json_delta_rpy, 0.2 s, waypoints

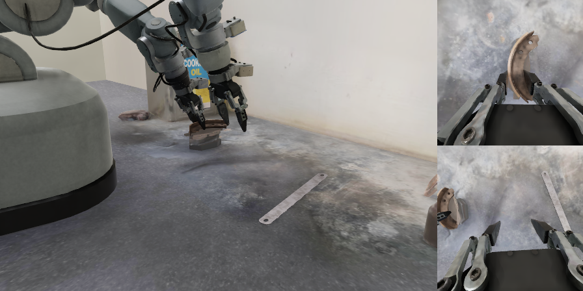R 340 -193 133, 33 1 -94, 4 -100 0, 69. L 371 45 70, 43 7 -90, 15 -99 -1, 31. Camera -154 -906 382, 50 80 -33, 85 -53 -1

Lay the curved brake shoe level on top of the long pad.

{"right": {"position": {"x": 0.0, "y": 0.1, "z": 0.1}, "rotation": {"roll": 0.0, "pitch": -0.1, "yaw": 0.1}, "grip": 0.69}, "left": {"position": {"x": 0.3, "y": -0.2, "z": 0.1}, "rotation": {"roll": -0.1, "pitch": 0.0, "yaw": -0.1}, "grip": 0.55}}
